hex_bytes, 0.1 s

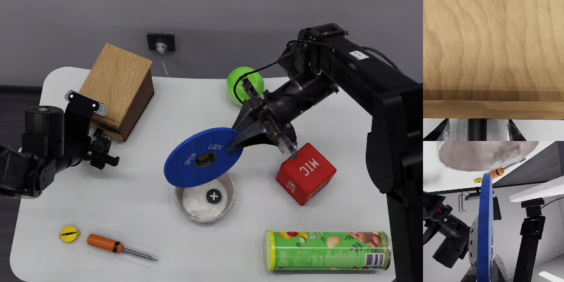R 47 712 341, -79 42 -44, 40 -19 -90, 9. L -215 837 414, 28 71 64, 91 0 -41, 42. Camera 865, 2 90 43, 100 -2 0

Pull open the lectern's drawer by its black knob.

8048147FF8077F88F1FFF7E67FB805800800800EBE
